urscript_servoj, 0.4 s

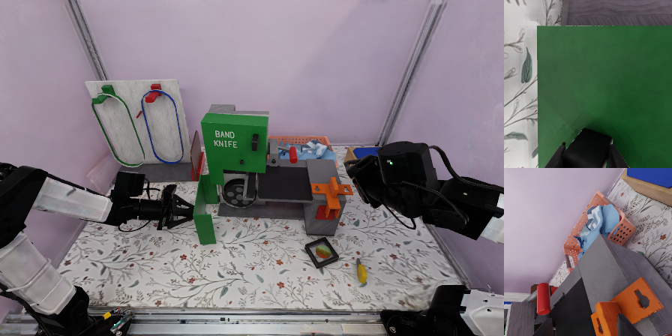R joints 47 56 48 -23 32 76, 277 -243 256, 90 15 -40, -26 -57 -78, 50. L joints -12 93 32 17 54 -54, 294 195 83, 24 -89 -39, 11 -38 92, 36. Camera -174 6 647, 77 1 -64, 0 -100 -1
servoj([0.8216, 0.9751, 0.8346, -0.3945, 0.5539, 1.3257]) # right
rq_move(121) # right
servoj([-0.2069, 1.6232, 0.5633, 0.2979, 0.9366, -0.9400]) # left
rq_move(158) # left

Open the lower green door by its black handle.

servoj([0.7918, 0.9687, 0.8797, -0.3674, 0.5346, 1.2606]) # right
rq_move(122) # right
servoj([-0.1248, 1.7219, 0.7533, -0.0098, 1.0218, -0.6741]) # left
rq_move(171) # left
